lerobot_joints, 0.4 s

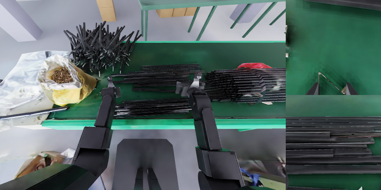R joints 3 6 -1 -104 -4 0 33, 560 -237 145, 92 -1 -38, 0 -100 3, 99. L joints 8 -2 -4 83 1 15 -60, 567 232 14, 51 13 -85, 21 -98 -2, 27. Torso joints 20. Base. Camera 220 25 586, 50 0 -87, 0 -100 0
{"right_j1.pos": 3.3, "right_j2.pos": 5.7, "right_j3.pos": -1.4, "right_j4.pos": -104.0, "right_j5.pos": -3.9, "right_j6.pos": 0.3, "right_j7.pos": 33.2, "right_grip.pos": 99, "left_j1.pos": 8.4, "left_j2.pos": -2.3, "left_j3.pos": -3.7, "left_j4.pos": 82.8, "left_j5.pos": 1.2, "left_j6.pos": 15.2, "left_j7.pos": -59.9, "left_grip.pos": 27, "t1.pos": 20.0, "forward.pos": 0.0, "left.pos": 0.0, "turn_left.pos": 0.0}

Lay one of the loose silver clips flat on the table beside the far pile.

{"right_j1.pos": 3.3, "right_j2.pos": 5.7, "right_j3.pos": -1.4, "right_j4.pos": -104.0, "right_j5.pos": -3.9, "right_j6.pos": 0.3, "right_j7.pos": 33.2, "right_grip.pos": 99, "left_j1.pos": 8.4, "left_j2.pos": -2.1, "left_j3.pos": -3.7, "left_j4.pos": 82.9, "left_j5.pos": 1.3, "left_j6.pos": 15.2, "left_j7.pos": -59.9, "left_grip.pos": 0, "t1.pos": 20.0, "forward.pos": 0.0, "left.pos": 0.0, "turn_left.pos": 0.0}
